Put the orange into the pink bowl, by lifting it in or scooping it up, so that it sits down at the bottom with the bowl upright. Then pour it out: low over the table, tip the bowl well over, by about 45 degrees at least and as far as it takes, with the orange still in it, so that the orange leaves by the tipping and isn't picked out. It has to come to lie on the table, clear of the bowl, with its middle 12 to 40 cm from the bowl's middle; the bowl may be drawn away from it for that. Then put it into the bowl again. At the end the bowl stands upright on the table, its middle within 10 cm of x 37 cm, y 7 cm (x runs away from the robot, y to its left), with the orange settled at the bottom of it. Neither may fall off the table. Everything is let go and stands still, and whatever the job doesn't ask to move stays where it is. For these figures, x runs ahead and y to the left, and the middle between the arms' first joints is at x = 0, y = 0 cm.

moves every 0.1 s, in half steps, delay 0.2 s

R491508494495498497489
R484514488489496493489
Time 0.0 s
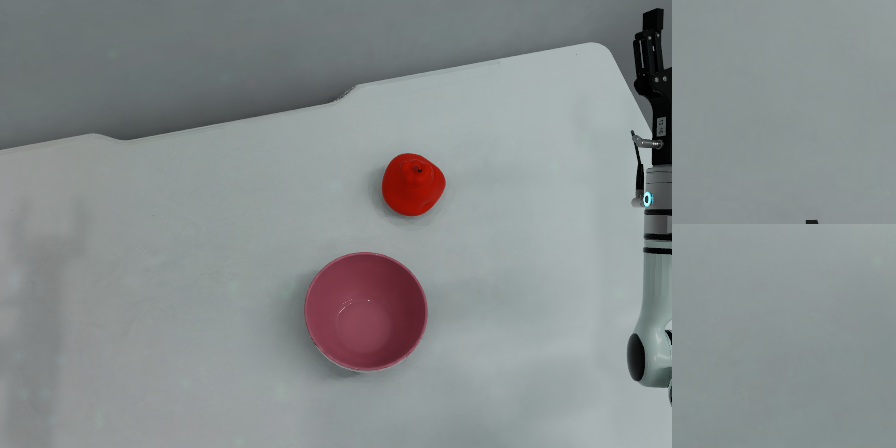C565 R585624365502456590595529512062e578621254 L406637329492478597598483504062e434620216

R473530475479494491493
R465536467472492487500
R458542461469490485500
R458544459467490484500e529492408
R475530474479494491500e526490449
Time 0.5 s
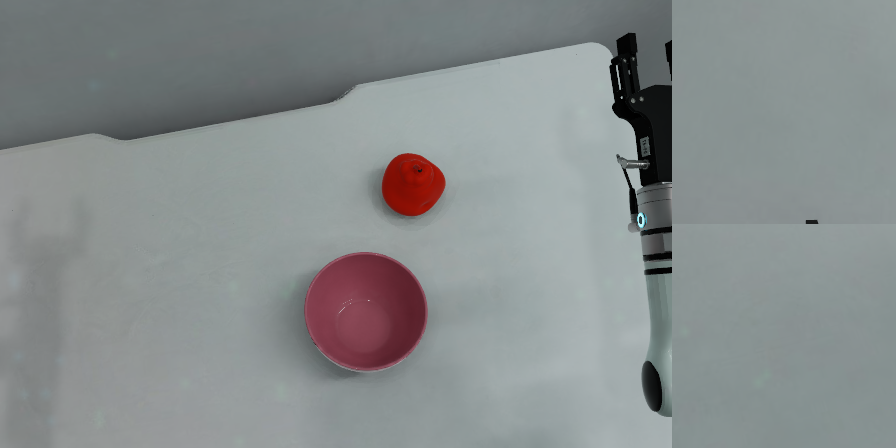C565 R578629360493471596596524514052e580623238 L406637329492478597598483504062e434620216

R475528474479492491500
R464538469471490485500
R473526475480494489500
R475528474480494489500
R461538466473490485500
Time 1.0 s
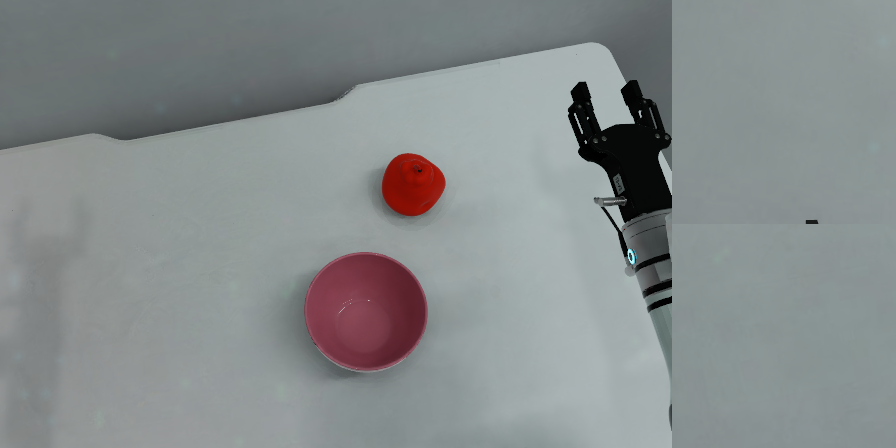C565 R569638353484495599597517517052e586620223 L406637329492478597598483504062e434620216

R471524475482492490500
R473526475480492489500
R463540467471490485500
R471524475480494489500
R473526475480494489500
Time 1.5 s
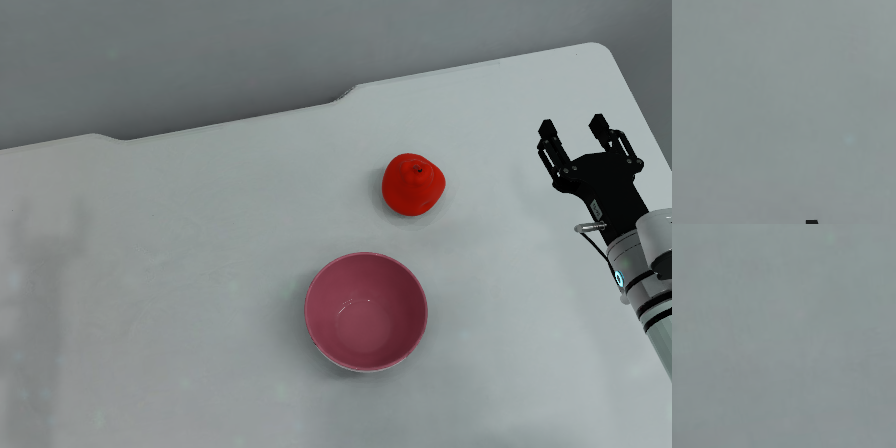C565 R561646347478516596597511521052e589618217 L406637329492478597598483504062e434620216

R462538469472490487500
R470524477482492490500
R469522476480492489500
R458536468471490485500
R466520478481492492500
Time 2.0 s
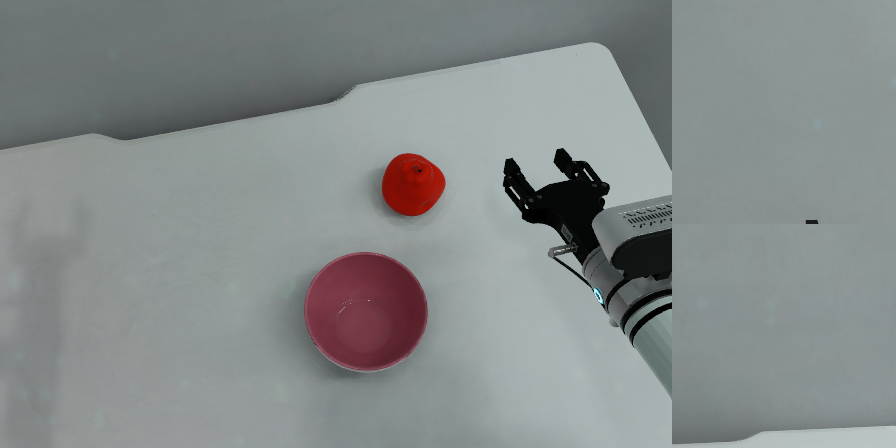C565 R553654340474537589597506525052e592616216 L406637329492478597598483504062e434620216

R470520479483492492500
R469530472476490488500
R464522477479490491500
R473516483485492492500
R475518482485494492500
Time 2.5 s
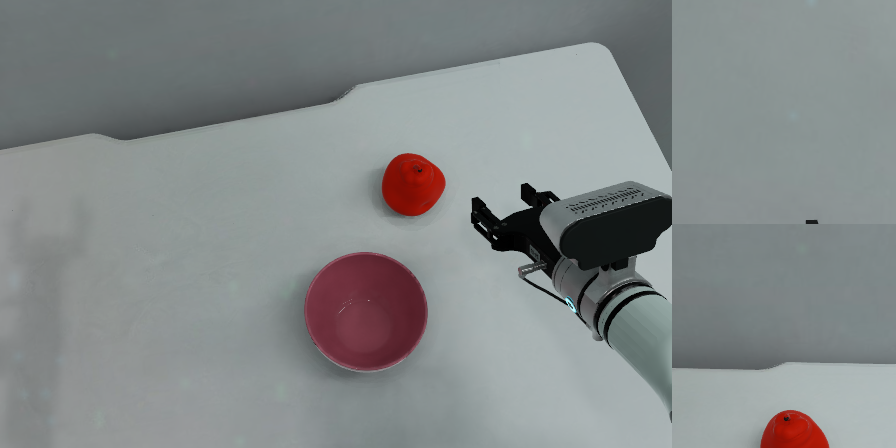C565 R545661333473557577595502532052e593617222 L406637329492478597598483504062e434620216

R477514484487496493500
R480510489491496496500
R486508491493496496500e510498527
R488508491493496496500e512496527
R489508493495496495500
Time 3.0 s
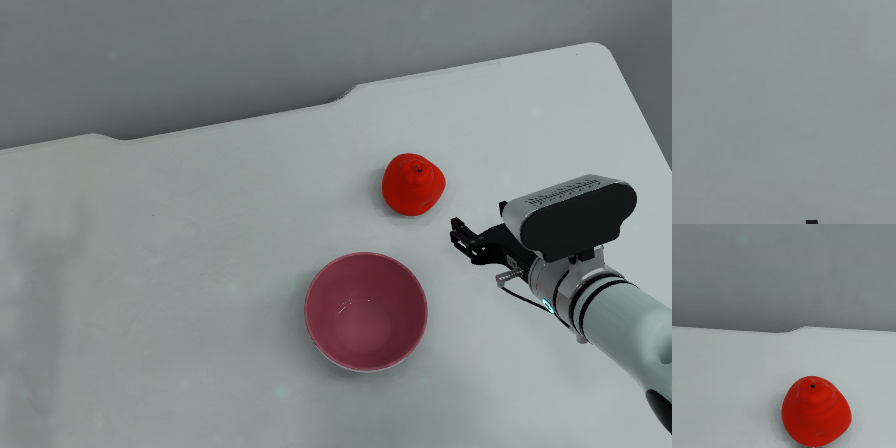C565 R540665329473567569594501535052e592619229 L406637329492478597598483504062e434620216

R487508493495498497500
R488508491493498496500
R493506494494498499500e509496523
R496502499e513494513
hold
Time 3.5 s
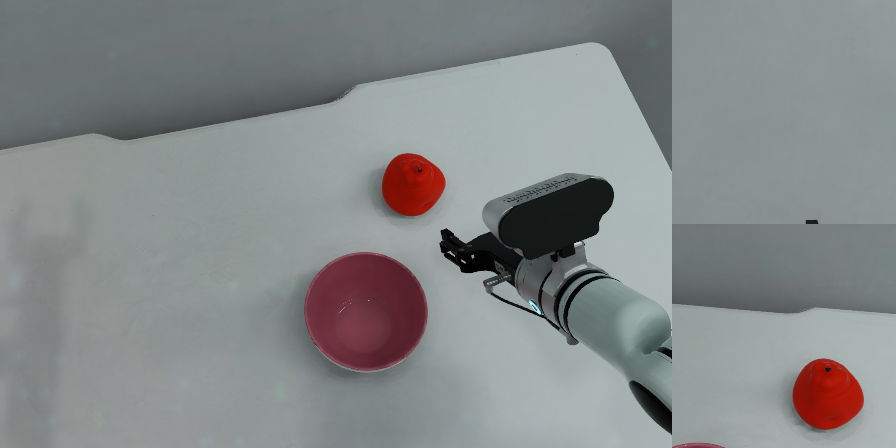C565 R537667327474572565593500537052e592619234 L406637329492478597598483504062e434620216

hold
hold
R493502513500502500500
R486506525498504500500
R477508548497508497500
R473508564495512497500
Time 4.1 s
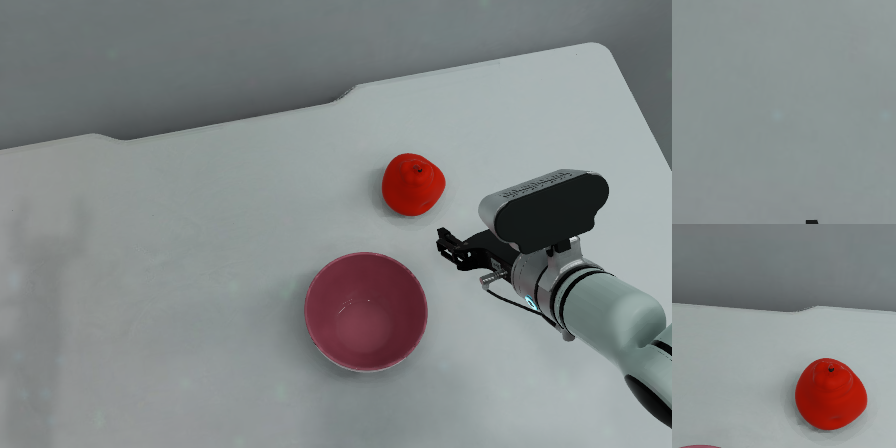C565 R536668329474572564593500537052e593619238 L406637329492478597598483504062e434620216

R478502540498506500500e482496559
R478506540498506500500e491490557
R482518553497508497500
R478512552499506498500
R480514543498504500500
